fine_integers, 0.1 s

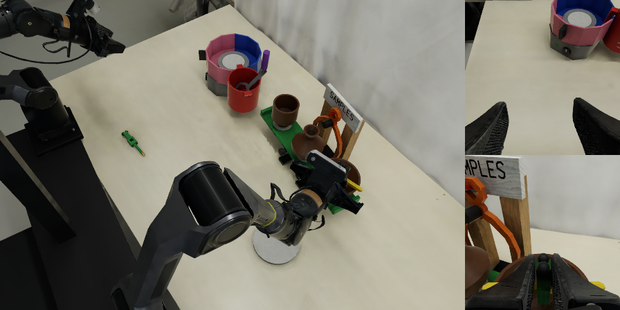R 493 -250 150, 92 28 -28, 29 -96 0, 14. L 212 322 215, 74 8 -66, 11 -99 0, 59. Camera 48 -518 870, 30 48 -82, 85 -52 1
49257,-25044,15016,-23537,-3530,-17642,1434,21216,32154,21503,-28223,-1549,-12700,5884

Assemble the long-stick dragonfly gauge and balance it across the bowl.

48219,-25111,15559,-23441,-3707,-17722,2704,21341,30563,19645,-28830,1302,-11195,5996
